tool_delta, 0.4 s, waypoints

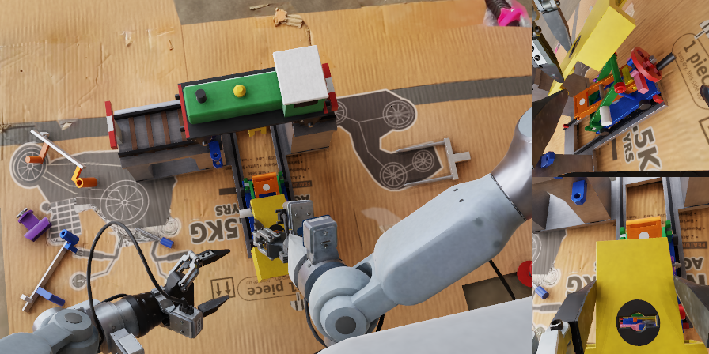R 13 1057 220, -31 78 55, 95 22 22, 62. L -63 1078 128, 79 44 42, -4 73 -69, 101. Camera 1206, 0 96 27, 100 0 0

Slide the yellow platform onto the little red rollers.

R479508532478515488459 L499499501500500501501
